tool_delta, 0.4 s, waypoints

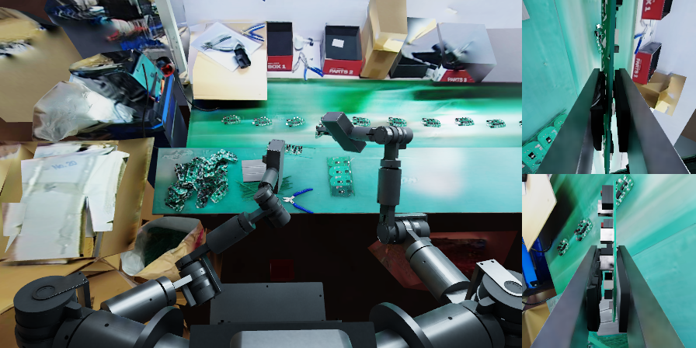R 239 1087 693, -47 72 51, 63 68 -37, 8. L 82 1065 591, 25 55 80, 3 -83 56, 6. Camera 1266, 0 91 42, 100 0 0

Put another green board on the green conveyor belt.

R540563595489513455492 L500500500500500500494
